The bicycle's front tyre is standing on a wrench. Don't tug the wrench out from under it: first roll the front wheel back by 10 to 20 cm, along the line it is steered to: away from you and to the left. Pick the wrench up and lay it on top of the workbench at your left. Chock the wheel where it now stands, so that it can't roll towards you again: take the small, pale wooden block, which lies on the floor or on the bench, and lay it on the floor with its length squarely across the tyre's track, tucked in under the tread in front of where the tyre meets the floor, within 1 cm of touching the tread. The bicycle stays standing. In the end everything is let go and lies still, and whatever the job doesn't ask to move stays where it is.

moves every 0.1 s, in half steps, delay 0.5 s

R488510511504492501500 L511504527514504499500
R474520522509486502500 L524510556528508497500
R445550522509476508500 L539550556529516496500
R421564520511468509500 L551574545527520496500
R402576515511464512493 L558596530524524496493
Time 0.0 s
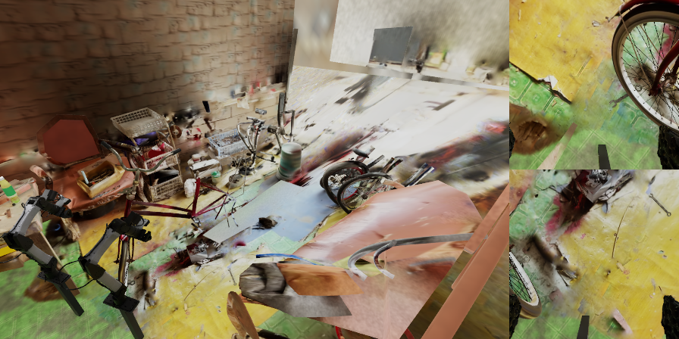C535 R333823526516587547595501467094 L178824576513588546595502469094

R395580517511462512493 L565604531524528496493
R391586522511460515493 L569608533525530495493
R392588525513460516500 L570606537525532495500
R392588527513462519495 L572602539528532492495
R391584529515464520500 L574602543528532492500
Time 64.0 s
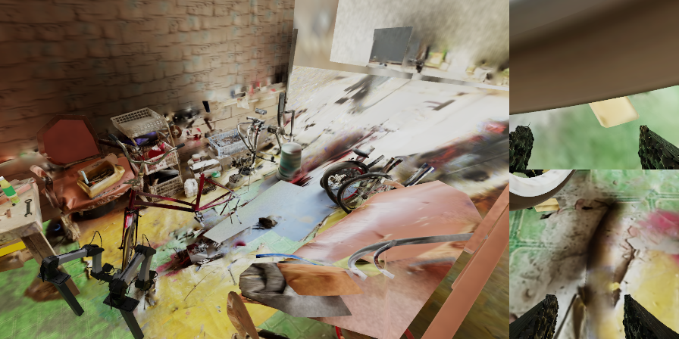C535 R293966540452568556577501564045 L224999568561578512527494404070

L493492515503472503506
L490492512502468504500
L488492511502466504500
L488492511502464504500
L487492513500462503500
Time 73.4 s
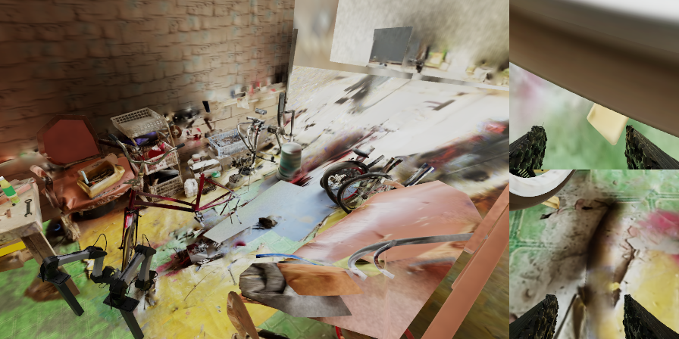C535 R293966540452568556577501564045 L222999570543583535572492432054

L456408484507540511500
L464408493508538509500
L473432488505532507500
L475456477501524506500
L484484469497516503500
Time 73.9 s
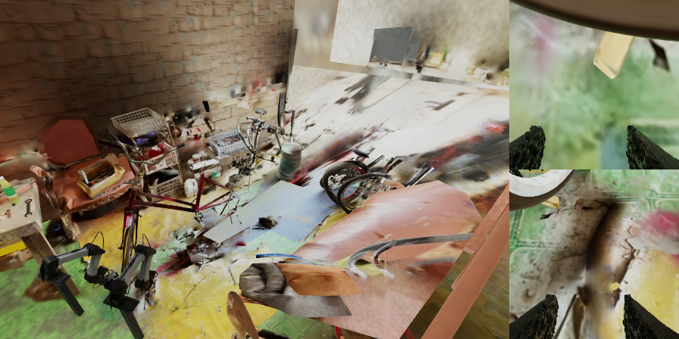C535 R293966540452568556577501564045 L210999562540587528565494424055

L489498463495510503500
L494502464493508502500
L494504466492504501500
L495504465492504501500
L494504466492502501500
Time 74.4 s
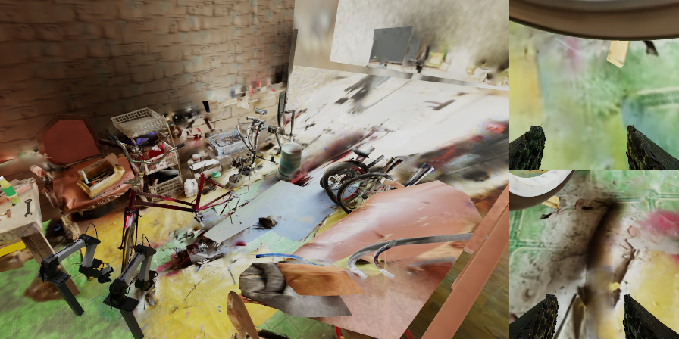C535 R293966540452568556577501564045 L205994566541587528553502415055

L494504469492502501500
L495504478494502501500
L497504485
L499504489
L498504490
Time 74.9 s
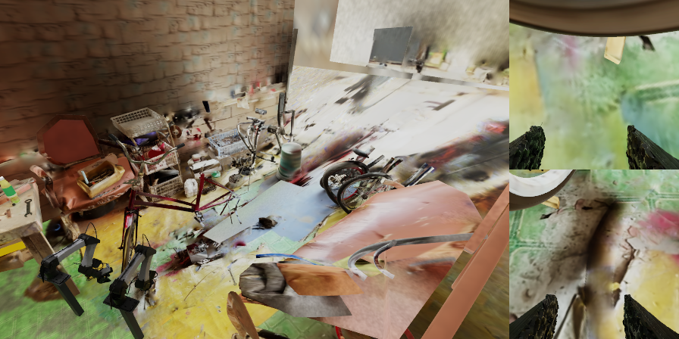C535 R293966540452568556577501564045 L205994565542587526551501414055

L498504490
L496504492
L496504492
L498504493
L498504493
L498504493
L497504495
L498504493
L498502496
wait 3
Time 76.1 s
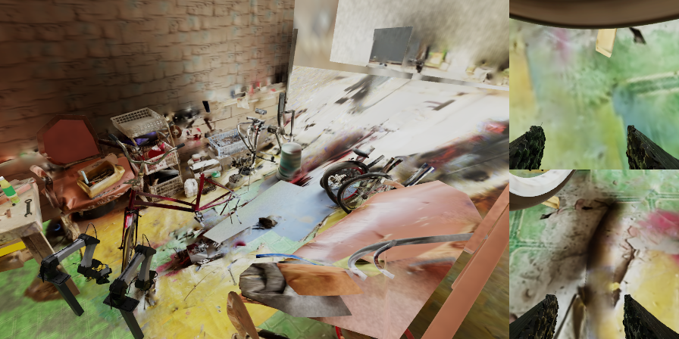C535 R293966540452568556577501564045 L204994562542588524551500414055

hold
hold
hold
hold
hold
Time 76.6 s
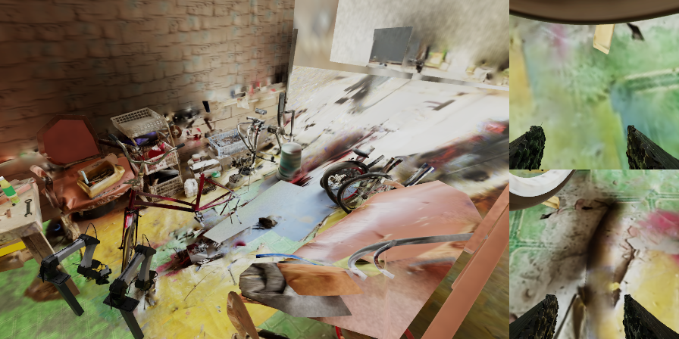C535 R293966540452568556577501564045 L204995562542588524551499414055

hold
hold
hold
hold
hold
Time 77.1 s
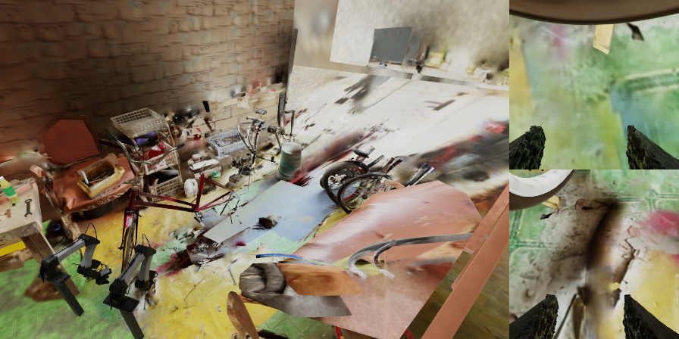C535 R293966540452568556577501564045 L204995562542588524551499414055

done
